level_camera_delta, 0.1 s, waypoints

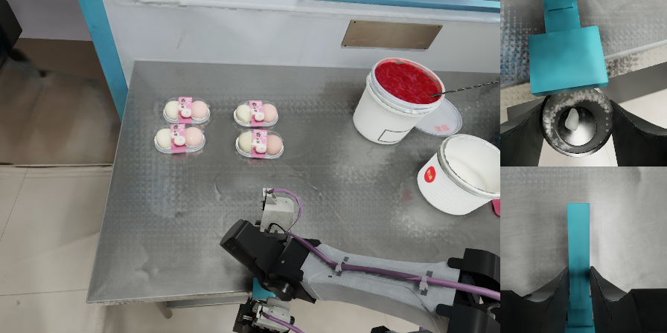R 110 666 233, 9 74 66, 100 -5 -7, 20. L 105 732 128, 19 31 93, 98 2 -21, 59. Camera 698, 9 82 57, 99 -11 0

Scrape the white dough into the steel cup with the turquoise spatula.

R497486506506504504480 L499495504501497499481
